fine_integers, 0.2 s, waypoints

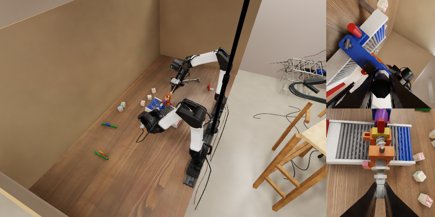R 340 -137 145, 23 58 -78, 97 -5 24, 12. L 356 100 141, 35 -89 -29, 53 -7 84, 22. Camera -65 832 1046, 31 -62 -72, -90 -44 0
34027,-13665,14481,-19115,-19644,-8884,1190,35577,10031,14119,16953,7799,-805,2220

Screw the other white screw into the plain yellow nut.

34104,-12473,14683,-19008,-19690,-9149,0,35454,9657,14124,16961,7574,-971,0
